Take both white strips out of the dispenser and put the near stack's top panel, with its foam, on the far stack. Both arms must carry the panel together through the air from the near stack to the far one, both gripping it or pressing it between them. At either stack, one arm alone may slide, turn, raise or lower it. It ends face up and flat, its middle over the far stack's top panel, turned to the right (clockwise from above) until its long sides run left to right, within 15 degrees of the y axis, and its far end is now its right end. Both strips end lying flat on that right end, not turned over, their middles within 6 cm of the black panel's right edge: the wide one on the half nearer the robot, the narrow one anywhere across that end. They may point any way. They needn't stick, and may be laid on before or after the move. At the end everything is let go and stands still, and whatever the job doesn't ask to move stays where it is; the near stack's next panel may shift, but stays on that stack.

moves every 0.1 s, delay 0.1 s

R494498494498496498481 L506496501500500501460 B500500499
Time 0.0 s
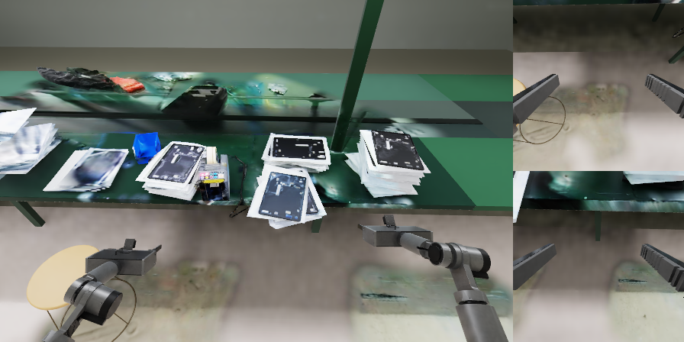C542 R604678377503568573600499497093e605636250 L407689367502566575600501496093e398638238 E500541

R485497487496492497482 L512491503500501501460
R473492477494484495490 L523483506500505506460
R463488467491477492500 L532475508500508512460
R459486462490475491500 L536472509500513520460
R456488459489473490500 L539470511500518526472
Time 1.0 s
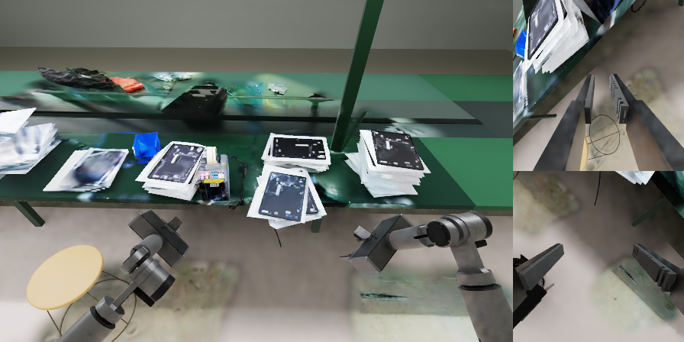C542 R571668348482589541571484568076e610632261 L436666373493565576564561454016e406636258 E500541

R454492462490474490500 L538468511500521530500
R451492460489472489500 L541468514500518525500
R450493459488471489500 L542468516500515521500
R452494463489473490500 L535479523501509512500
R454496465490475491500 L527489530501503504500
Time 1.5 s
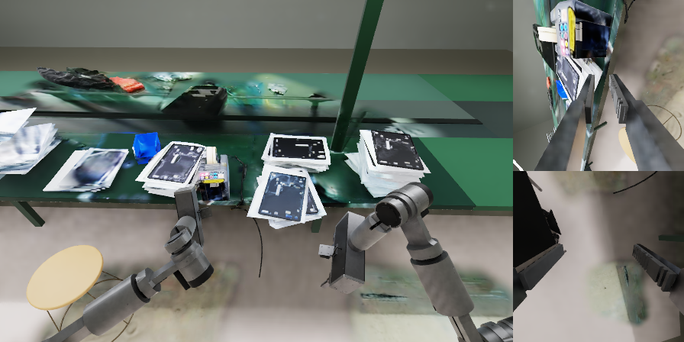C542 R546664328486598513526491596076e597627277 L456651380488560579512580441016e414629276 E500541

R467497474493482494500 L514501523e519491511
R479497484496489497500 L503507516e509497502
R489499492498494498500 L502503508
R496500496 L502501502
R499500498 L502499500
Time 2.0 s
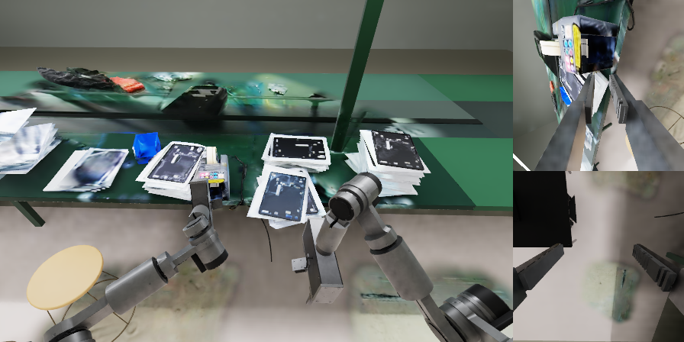C542 R534662319493600501502499600076e586622283 L460653388487560579509580440016e420625282 E500541

R498500498
R499501497
R499501498
hold
hold
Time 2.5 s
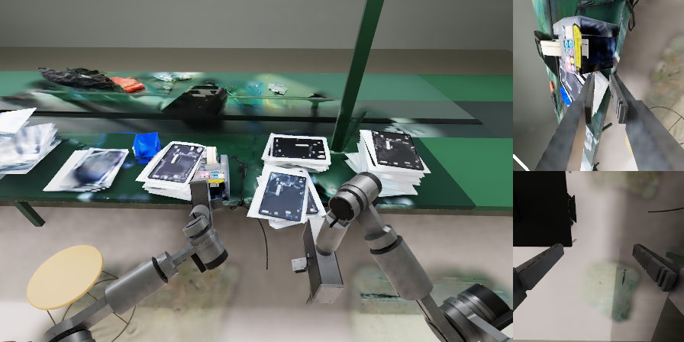C542 R534662319493600501502499600076e586622283 L460653388487560579509580440016e420625282 E500541

hold
B505499498
B510499496
B514498495
B517497495
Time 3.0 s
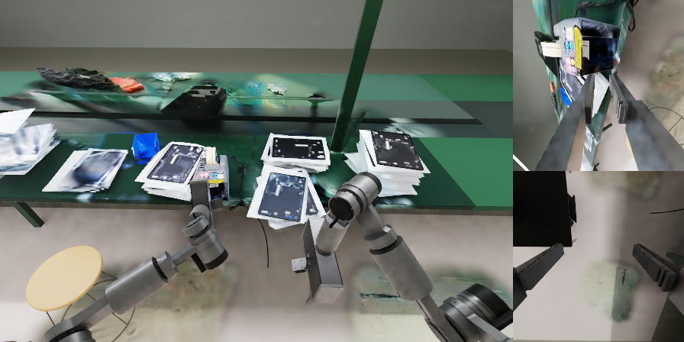C542 R534662319493600501502499600076e586622283 L460653388487560579509580440016e420625282 E500541

B518497495
B518496494
B518496494
B518496494
B513497496
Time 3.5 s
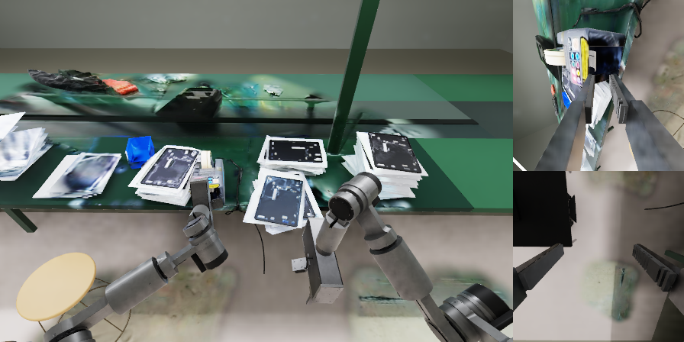C542 R534662319493600501502499600076e585622283 L460653388487560579509580440016e420625281 E500541

B509498498
hold
hold
hold
hold
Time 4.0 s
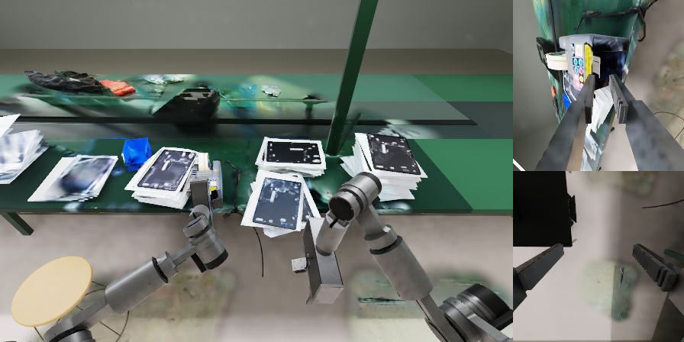C542 R534662319493600501502499600076e585622283 L460653388487560579509580440016e420625282 E500541

hold
L499505506
L499509513500501500500
L498514521500503500500
L497518527501503500500
L496516522
L497511517
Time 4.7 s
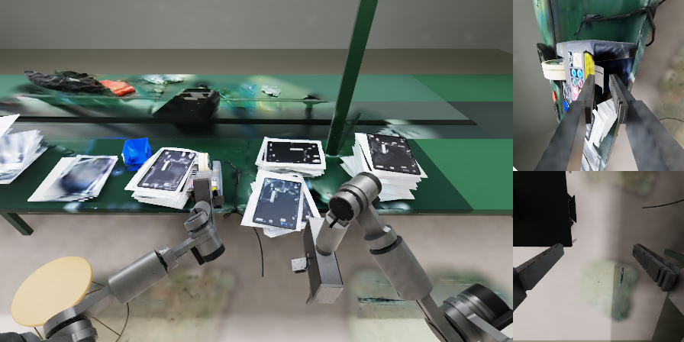C542 R534662319493600501502499600076e585622283 L460659398491559580507580441016e420623285 E500541

L499507512
L499505508
L499503504
hold
hold
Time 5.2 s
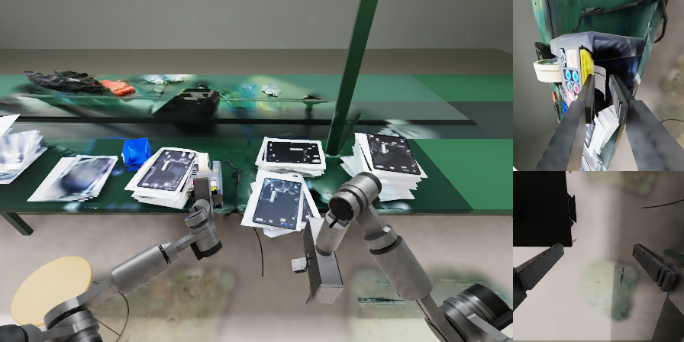C542 R534662319493600501502499600076e585622283 L459662402490559580506581441016e420621288 E500541

hold
hold
L500502499499500499484
L500504499499499499484
L499503500500499500494
hold
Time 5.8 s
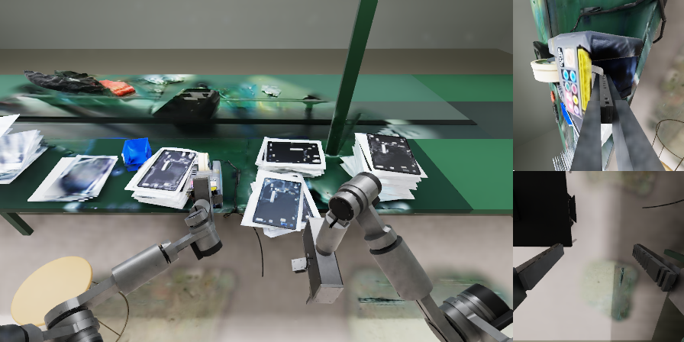C542 R534662319493600501502499600076e585622283 L459663402490560580508580441001e420621288 E500541

L501500498
L501500496
L500501495
L500501495
L501501495
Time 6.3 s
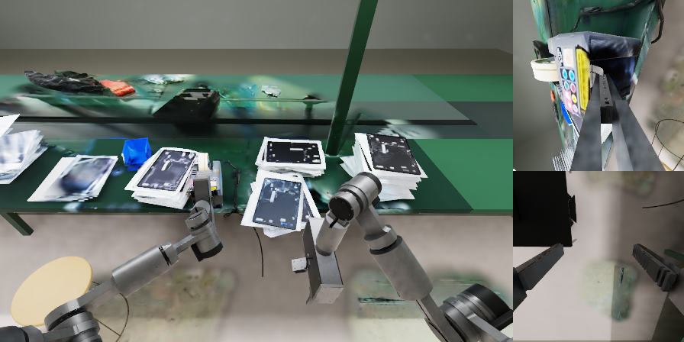C542 R534662319493600501502499600076e585622283 L459663401490560580508580441001e420621287 E500541

L501501495
L500501495
L500501495
L500500496
hold
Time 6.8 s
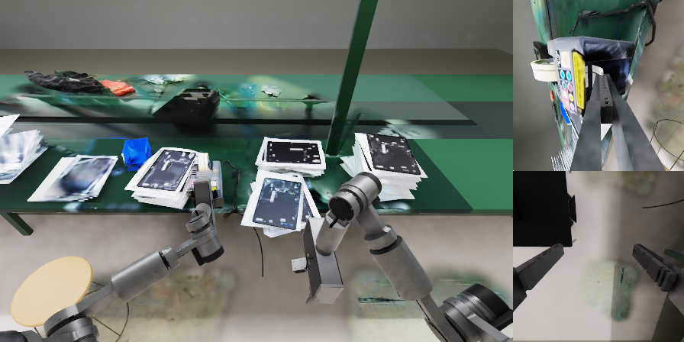C542 R534662319493600501502499600076e585622283 L460663399490560580509580441001e420623285 E500541

hold
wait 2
L501500493
L502500485
L508501470499501500500
L513502458
